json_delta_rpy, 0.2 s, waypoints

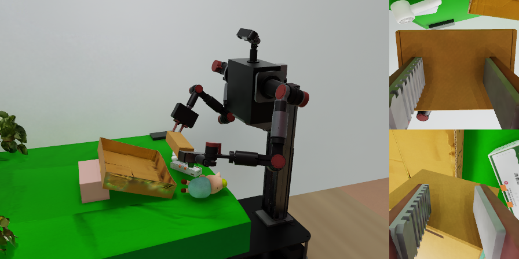R 400 -130 197, 58 30 -76, -80 5 -59, 28. L 432 162 190, 2 -97 -26, 97 -4 22, 39. Camera 946 1677 905, -32 -88 -34, -94 34 0

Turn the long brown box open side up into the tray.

{"right": {"position": {"x": -1.7, "y": 4.0, "z": 1.7}, "rotation": {"roll": 0.6, "pitch": 0.0, "yaw": 0.6}}, "left": {"position": {"x": -1.0, "y": -1.8, "z": 0.9}, "rotation": {"roll": -0.5, "pitch": 0.5, "yaw": 0.5}}}
